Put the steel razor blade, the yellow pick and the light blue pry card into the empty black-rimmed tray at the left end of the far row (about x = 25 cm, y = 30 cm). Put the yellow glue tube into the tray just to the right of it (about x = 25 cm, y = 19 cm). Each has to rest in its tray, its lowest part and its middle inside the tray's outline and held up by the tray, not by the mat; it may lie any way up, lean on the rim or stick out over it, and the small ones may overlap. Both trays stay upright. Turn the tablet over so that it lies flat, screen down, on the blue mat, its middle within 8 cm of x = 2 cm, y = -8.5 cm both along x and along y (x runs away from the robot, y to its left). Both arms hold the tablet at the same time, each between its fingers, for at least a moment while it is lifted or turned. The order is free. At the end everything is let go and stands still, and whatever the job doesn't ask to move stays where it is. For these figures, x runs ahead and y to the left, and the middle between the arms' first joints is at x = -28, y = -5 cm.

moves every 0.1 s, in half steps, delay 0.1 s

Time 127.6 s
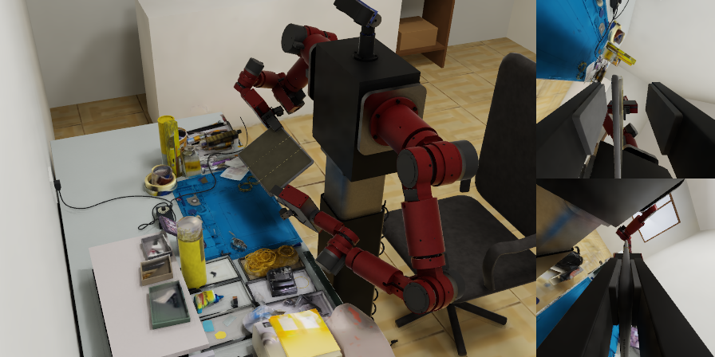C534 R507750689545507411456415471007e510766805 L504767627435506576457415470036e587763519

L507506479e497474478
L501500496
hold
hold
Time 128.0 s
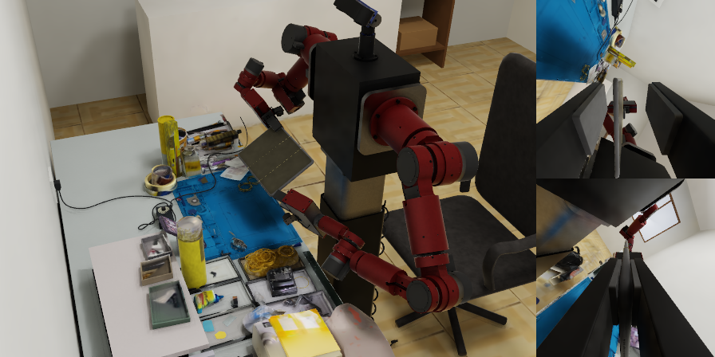C534 R507750689545507411456415472007e510766805 L506768623435508575456415471036e587756512

hold
R500502500e503502499
R501504498497500501494e503502499
R501506496494500500494e504502499
R501510496494498500494e504502499
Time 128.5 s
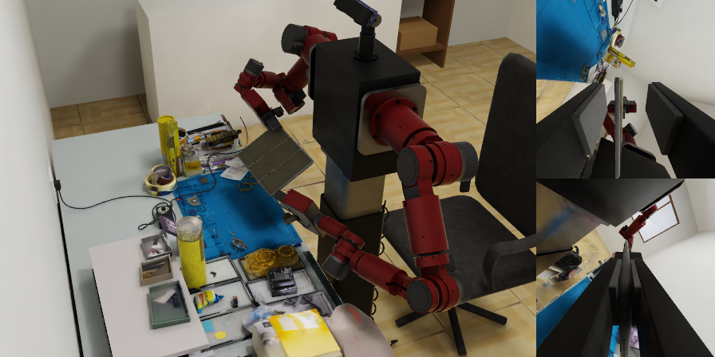C534 R507750688544506411457414473007e510766805 L506768623435508575456415470036e587756512

R499514496493498502494e505502498
R500518494490500503494e509504499
R503522492490502503494e513504500
R503524491489502502494e513504498
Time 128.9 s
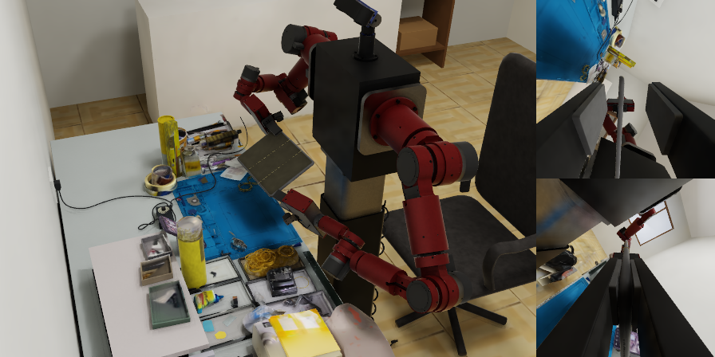C534 R507753687545501411459411479007e512767805 L506768623435508575456415470036e587756512

R501528490486502503494e513504498
R499532491488504504494e513504498
R501534492488508504494e517504500
R501540490488508504494e520506499
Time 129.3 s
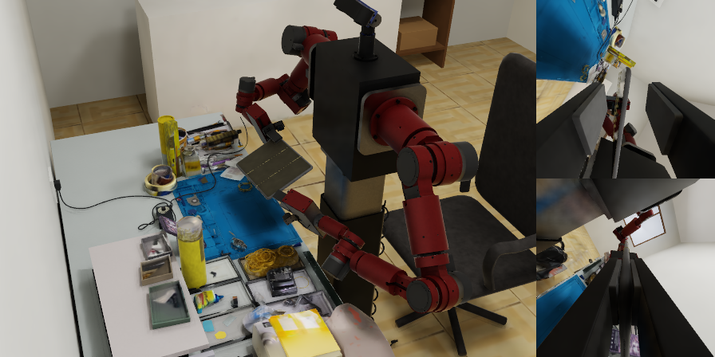C534 R507760685541492409463408492007e515768805 L506768623435508575456415470036e587756512

R501546490490508505494e518506498
R501546490489512507494e518504498
R503550492491514507494e519504500
R505554493493514508494e520504499
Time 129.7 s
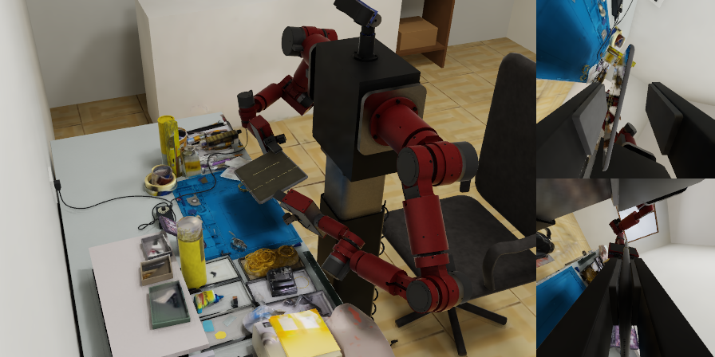C534 R507769683534487407467405501007e518769804 L506768623435508575456415470036e587756512

R504558495495514507494e520504499
R506562496499514508494e520504499
R508562496500516511494e520504499
R511562500500516511494e520504499
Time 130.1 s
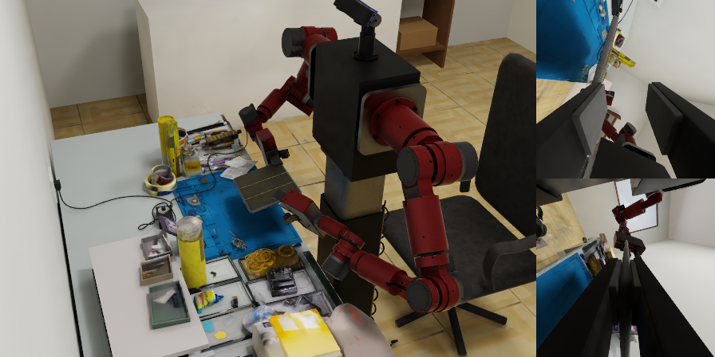C534 R507782682524486404476403508007e522770804 L506768623435508575456415470036e587756512

R514564503502514511494e518504498
R514564503504512512494e518504498
R515562505505512510494e516504497
R515558505507512511494e515502499
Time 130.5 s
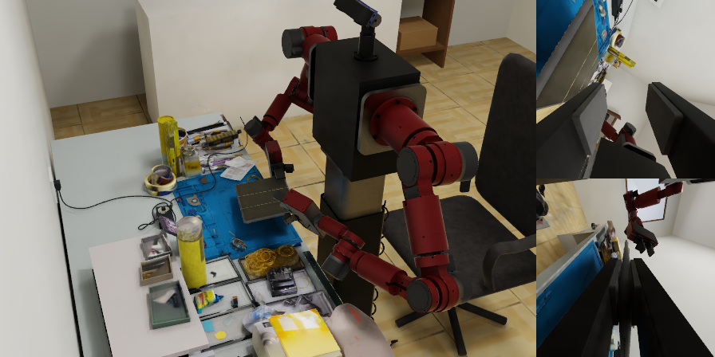C534 R510796682514490402487401508007e526770804 L506768623435508575456415470036e587756512

R517556506507510511494e515502499
R516548508506508508494e513502498
R516544508507506509494e513500500
R515536505506504508494e511500500
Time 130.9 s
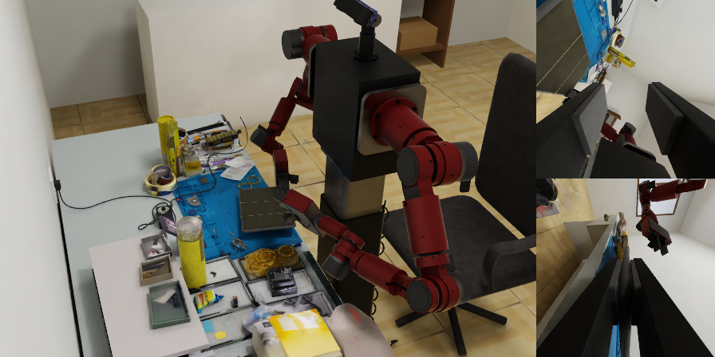C534 R512807684507496400495400504007e529770804 L506768623435508575456415470036e587756512

R513528505504504506494e509500499
R509520505505502504494e506500500
R508512503e504500499
R502504501e503500499
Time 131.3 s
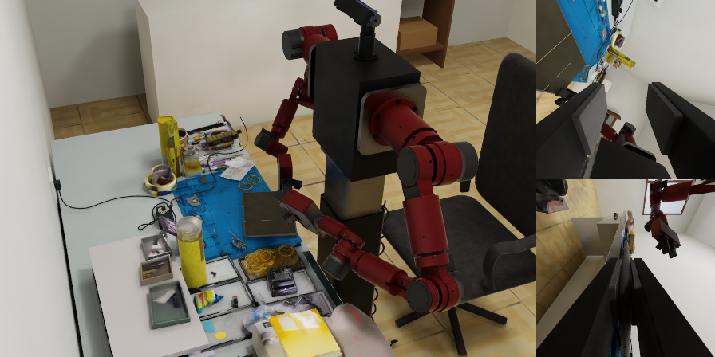C534 R515813685505500400500400500007e530770804 L506768623435508575456415470036e587756512

hold
hold
hold
hold
R503498499500502500528
